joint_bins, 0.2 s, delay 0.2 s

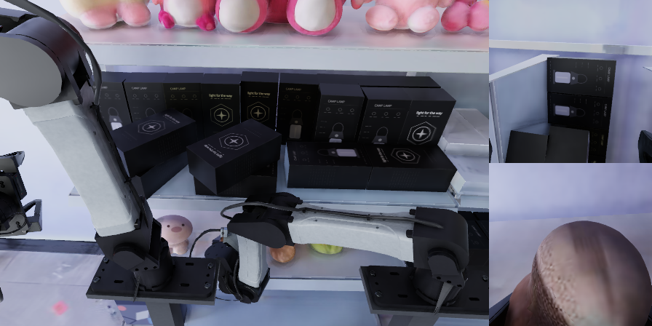R joints 65 198 106 69 60 22, 329 131 -261, 98 5 -20, 5 -100 -1, 65. L joints 102 97 43 -45 78 9, 114 486 123, 96 17 -21, 20 5 98, 98. Camera -315 60 499, 80 4 -59, 6 -100 0

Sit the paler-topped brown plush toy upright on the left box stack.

131 114 106 135 130 131 104 128 128 128 128 128 128 255
